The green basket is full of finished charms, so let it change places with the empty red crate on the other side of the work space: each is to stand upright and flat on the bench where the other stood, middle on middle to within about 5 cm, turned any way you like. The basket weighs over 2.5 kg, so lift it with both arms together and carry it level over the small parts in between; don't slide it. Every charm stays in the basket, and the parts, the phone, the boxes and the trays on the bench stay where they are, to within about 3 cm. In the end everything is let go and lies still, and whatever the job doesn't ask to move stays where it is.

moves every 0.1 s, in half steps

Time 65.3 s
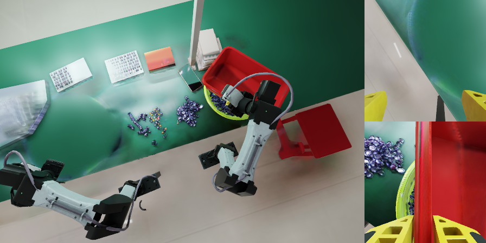C578 R551678310467581548552473581016 L362686231452588500527514595069

R413476454516458498490 L456474443507478509500
R417476455516458498490 L458476444505478509500
R417478455515458500490 L459476442505480509500
R417480455515460500490 L458478440504480510500
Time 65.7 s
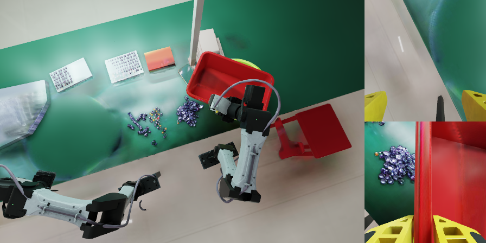C578 R537677303458580542533471590016 L356686219453588493512515598069

R420482457513462501490 L460476440504480510500
R423484456510466502490 L461476441504482510500
R426488459510468502490 L464478440504482510500
R429490462510470502490 L464478440504482510500
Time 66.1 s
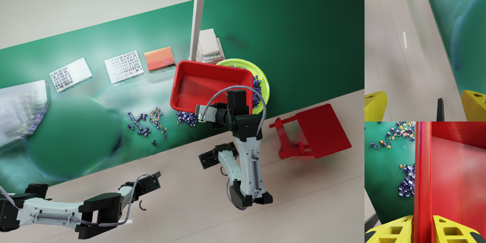C578 R523677296449580531512471595016 L352687207454588486498515599069

R428490464512472503490 L464478440503482510500
R428492464512474503490 L464478440503482510500
R429492462510476502490 L465480438503482510500
R430494465508478501490 L466478441503482510500
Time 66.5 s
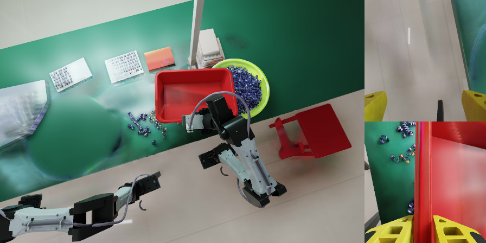C578 R510679288443580520492470595016 L348689195456588481486515598069

R430496469510480502490 L467478448503484510500
R431500474509482504490 L468478452502486512500
R431504474507482503490 L470476457502488512500
R430504476508484501490 L474476463502488512500
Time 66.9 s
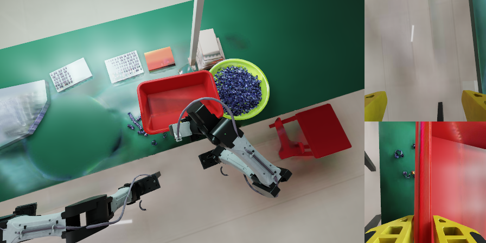C578 R497682281441580512478470593016 L345690186458588477478515596069

R427504477508484501490 L474476468502488512500
R427504477509486504490 L476474473503490510500
R427504479509486504490 L477474478503492510500
R427504479508488506490 L480474481501492509500
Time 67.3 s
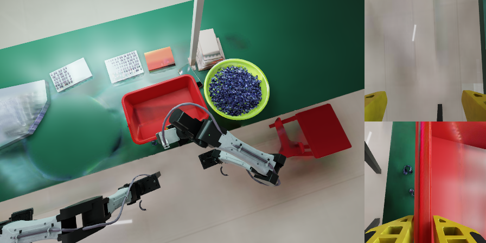C578 R484685275440580504466471589016 L343690182459588475473514595069

R425504478508490506490 L484476491501494509500
R423502477508490506490 L487476495501496509500
R423500477508490506490 L488474497501498509500
R420496480510494506490 L488474497501498509500
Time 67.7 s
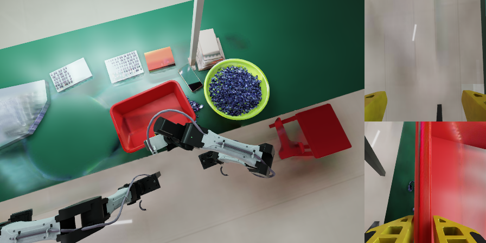C578 R472692269442582497458473586016 L343690181459588475472514595069

R414486482511496509490 L488474497501498509500
R410474483512498513490 L487474499501498509500
R404464487513502516490 L487474499501498509500
R401458488512504518490 L487474499501498509500
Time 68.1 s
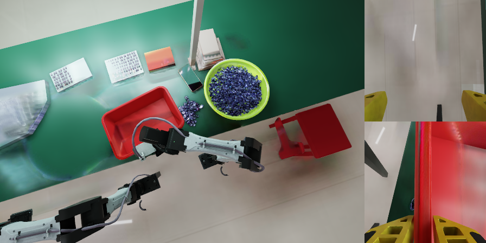C578 R460697264445583495453474584016 L343690181459588475472514595069

R401460490512506518490 L489474500501498509500
R401462490510508517490 L489476500501498509500
R398462491510508517490 L491480501501498507500
R396462490512506518490 L493482501501498507500
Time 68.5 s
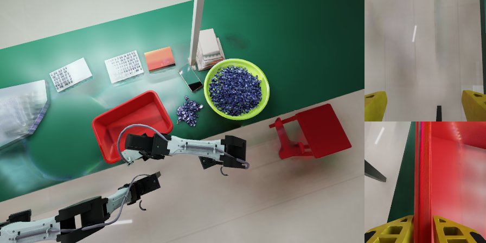C578 R447701260446584496453474584016 L342689181458587475472514595069

R395460492511506520490 L493482501501498507500
R395460492511506520490 L493484501500498506500
R393460491510506519490 L493484501500500506500
R393460493510506519490 L493484501500500506500
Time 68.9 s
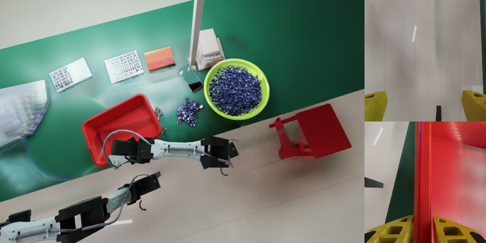C578 R433705256446584496453473584016 L342689181458587475472514595069

R391460492510506519490 L493484501500500506500
R393460493511506520490 L493484501500500506500
R393460493511504520490 L493484501
R395460494510504517490 L495484502
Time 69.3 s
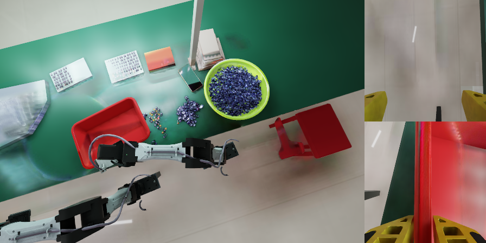C578 R418708253445583497454473584016 L342689181457587475471514595069

R396462494510504517490 L496484500
R398468495510506517490 L497486501
R398472495510504517490 L497490501
R401474494508504516490 L497490501
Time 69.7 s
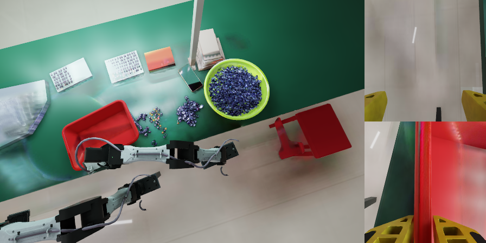C578 R404713251445583497454472584016 L342688180457586474471514595069

R410488498508504516490 L497490501
R419500502510504517490 L499490502
R429504505511504515490 L499492502
R446486506509504515490 L499492502
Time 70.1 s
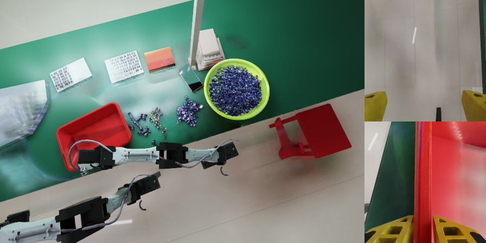C578 R393720250443582498454471584016 L342688180457586474471514595069

R463494506507504514490 L499492502
R478504506508504512490 L499492502
R482506508507504509490 L499492502
R493514506507502505490 L499492502
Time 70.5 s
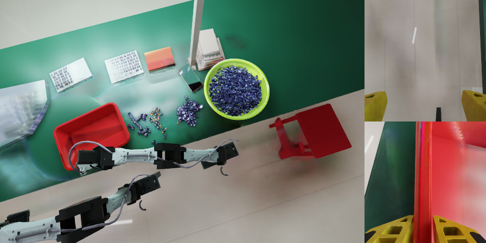C578 R391722251440580499456468584016 L342688180457586474471514595069

R498516504505502504490 L499492502
R503518503505502504490 L499492502
R506514502 L499492502
R507518503 L499494502
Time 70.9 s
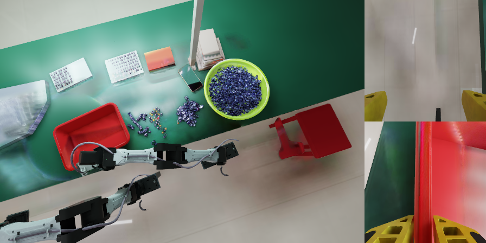C578 R390723250438578500457466584016 L341687180456586474471513595069

R507524503 L501496503
R509530504 L502496501
R512534503
R514540503504500495490
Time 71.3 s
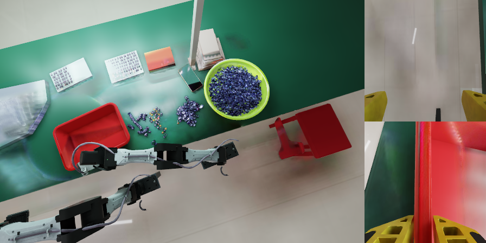C578 R390723250436577500458465584016 L341687180456586474471513595069

R514540503505502493490
R514540503504502491490
R513540505504502491490
R513540505504502491490
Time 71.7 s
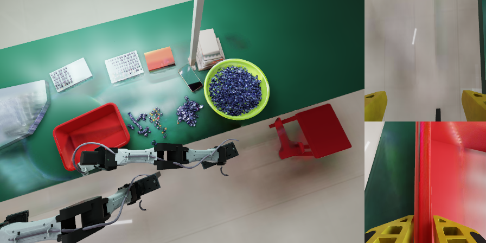C578 R390723250435576500458465584016 L341687180456586474471513595069

R513540505504502491490
R512540503504502491490
R512540503504502491490
R514540503504502491490
R513540505504502491490
R507524503503502493514
R502508501502500494512
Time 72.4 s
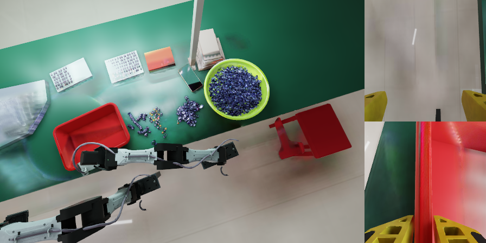C578 R391724250436577500458465584022 L342687180455586474471513595069

R502508501502500494540
R494500500503500499540
R489492500503502503525
R488490502503502503506
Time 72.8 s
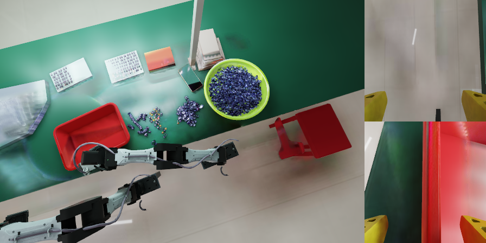C578 R392726250439579500457467584067 L342687180455586474471513595069

R490492503
R490492503
R491494501
R493474497
R496454494
R503412488503502503500
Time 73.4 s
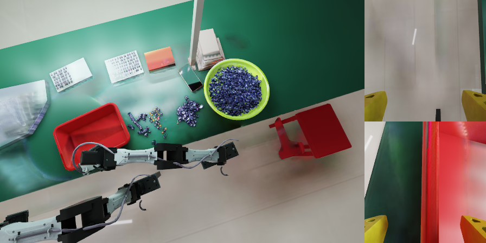C578 R393724250441581500456468584068 L342687180455586474471513595069

R508374480
R518342471503502510500
R524320467502502516500
R518352477502504516500
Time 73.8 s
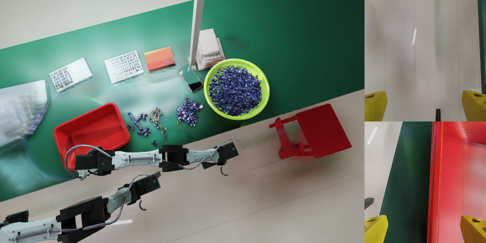C578 R398711246446584500453470583068 L342687180455586474471513595069

R503378488502504520500
R494414498501506518500
R499440502501506513500
R498444499501504513500
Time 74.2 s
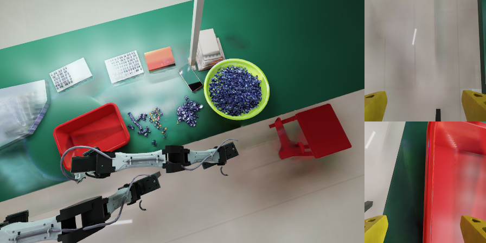C578 R398705245443582500454468583068 L342687180455586474471513595069

R498446499502504512500
R500448500502504512500
R500446500502504512500
R500448500500504511500
R500448500500504511500
R500446500500504511500
R501446498502504512500
R500446500502504512500
R500446500502504512500
R501446498500504511500
R501446498500504511500
R499446497502504512500
R499446497502504512500
R499446497502504512500
R499446497500504511500
R499446497500502511500
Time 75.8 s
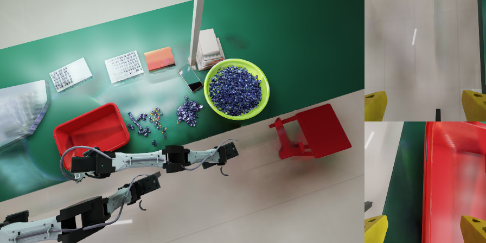C578 R398704246443582501455468583068 L342687180455586474471513595069

R499450497500502511500
R501456498500502511500
R501456498501502509500
R501458498501502509500
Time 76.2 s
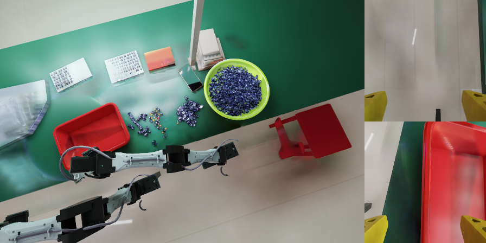C578 R397703246442581501456467583068 L342687180455586474471513595069

R501460498501502509500
R501460498501502509500
R501460498501502509500
R501460498501502509500
R501460498501502509500
R501464498501502507500
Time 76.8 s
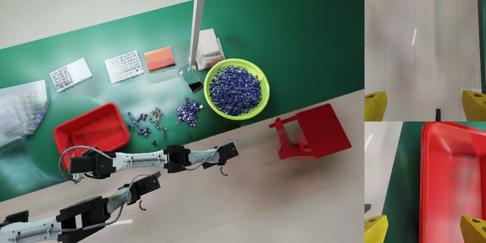C578 R398700246440580501457466584068 L342687180455586474471513595069

R501476498
R498490499
hold
hold
hold
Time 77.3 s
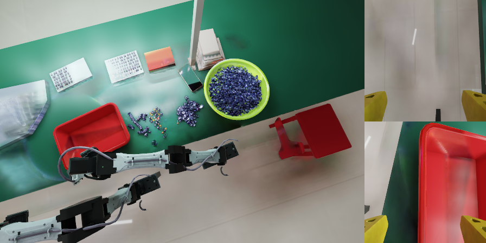C578 R398698245439579502457465584068 L342687180455586474471513595069

hold
hold
hold
hold
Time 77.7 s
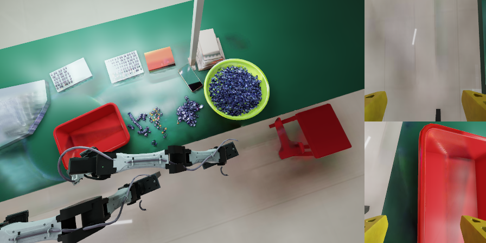C578 R398698245439579502457465584068 L342687180455586474471513595069

done
